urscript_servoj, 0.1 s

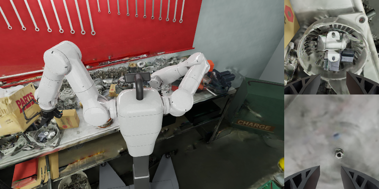R joints 28 -51 -53 -113 4 5 53, 382 -186 46, 12 -8 -99, 50 86 -1, 25. L joints 96 76 -26 -130 -16 -11 -8, 146 559 171, 9 36 -93, -99 17 -3, 39. Camera -577 62 958, 76 -10 -65, -13 -99 0
servoj([0.4959, -0.8928, -0.9174, -1.9757, 0.0770, 0.0918, 0.9334]) # right
rq_move(177) # right
servoj([1.6694, 1.3220, -0.4612, -2.2708, -0.2714, -0.1946, -0.1326]) # left
rq_move(131) # left

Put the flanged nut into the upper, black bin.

servoj([0.4846, -0.9038, -0.9045, -1.9714, 0.0966, 0.0908, 0.9338]) # right
rq_move(180) # right
rq_move(126) # left
